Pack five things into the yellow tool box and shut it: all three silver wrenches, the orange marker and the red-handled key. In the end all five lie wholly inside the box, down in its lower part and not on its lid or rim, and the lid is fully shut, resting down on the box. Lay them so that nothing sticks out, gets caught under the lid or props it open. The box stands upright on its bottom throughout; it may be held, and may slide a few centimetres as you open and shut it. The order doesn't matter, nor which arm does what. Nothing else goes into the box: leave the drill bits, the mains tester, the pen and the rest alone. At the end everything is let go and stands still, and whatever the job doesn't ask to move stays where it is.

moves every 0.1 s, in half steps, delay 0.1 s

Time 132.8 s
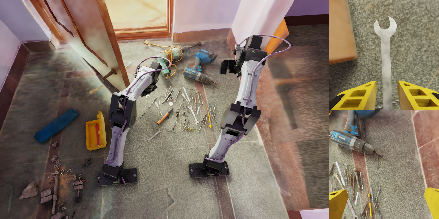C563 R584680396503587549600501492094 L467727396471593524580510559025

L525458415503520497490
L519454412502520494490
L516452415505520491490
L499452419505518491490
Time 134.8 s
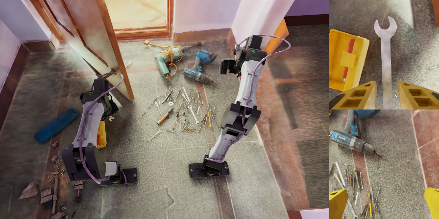C563 R584680396503587549600501492094 L425705351486596525586499551025

L452496452506526481490
L455502452510528482490
L456506456515528484490
L462514458518532486490
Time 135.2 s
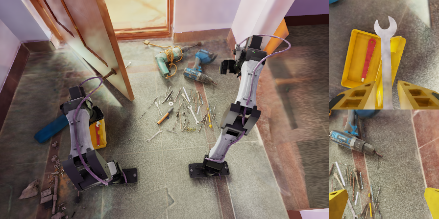C563 R584680396503587549600501492094 L411704342492596527587493549025

L464520465522534487490
L486514485519532490490
L494516492522532493490
L497518497524530494490
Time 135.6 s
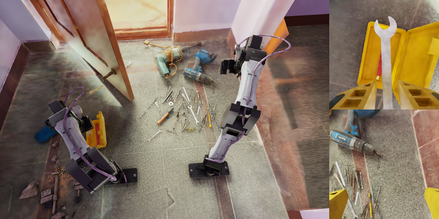C563 R584680396503587549600501492094 L402708334498595530589488543025

L494524492522526493490
L499512499520522496490
L507510507521522497490
L515512508520520496490
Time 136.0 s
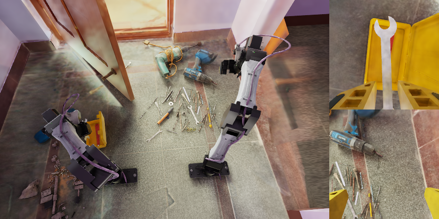C563 R584680396503587549600501492094 L399712331502594534592485535025

L516516503518518495490
L514510505518516495490
L512506508518514495490
L515506508517514496490
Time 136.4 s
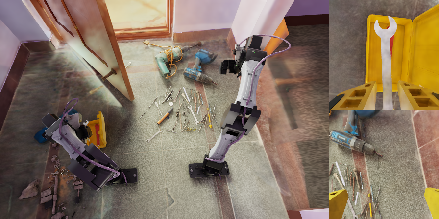C563 R584680396503587549600501492094 L399716329504593536594484530025

L515508508515514495490
L516508506515512495490
L516504509515510495490
L516500512514508494490
